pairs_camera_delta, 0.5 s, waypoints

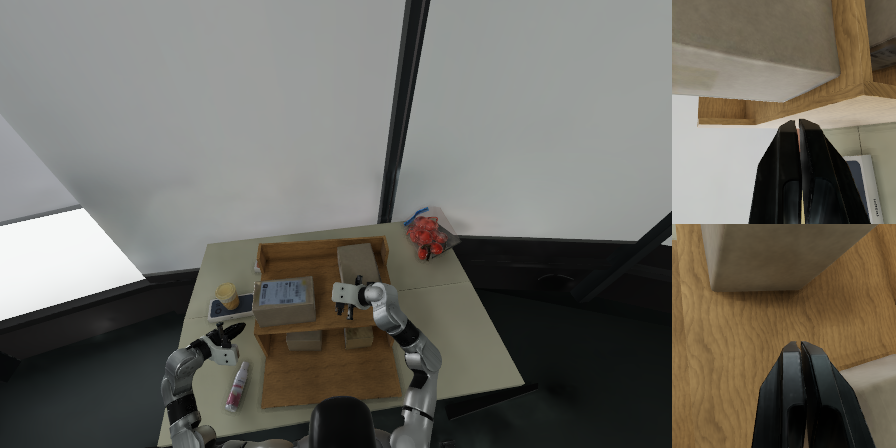R 6 216 829, -66 21 72, 8 -93 35, 0. L -268 296 811, 60 -26 76, 1 95 32, 0. Camera 1043, -1 -70 -71

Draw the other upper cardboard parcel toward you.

R: position x=+103 y=+17 z=-8 rotation rx=+22.7 ry=-5.4 rz=+6.0 | L: position x=+191 y=+11 z=-9 rotation rx=+13.2 ry=-4.6 rz=+22.5
